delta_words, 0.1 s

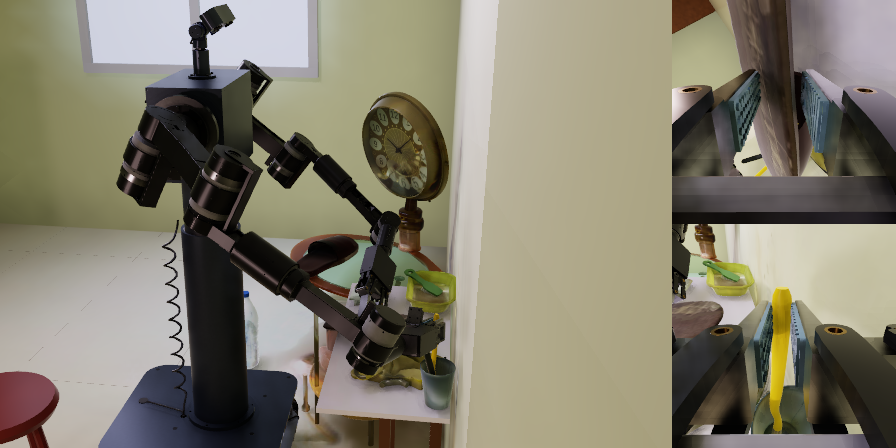R 205 719 1359, 46 26 85, 89 -11 -45, 12. L 78 847 1644, -22 42 -88, 58 79 23, 28. Camera 909, 0 34 94, 100 0 0

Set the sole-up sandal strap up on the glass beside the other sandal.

R down 9 away 1 tipaway 0 open 16 L left 1 up 5 near 2 tipaway 0 close 28
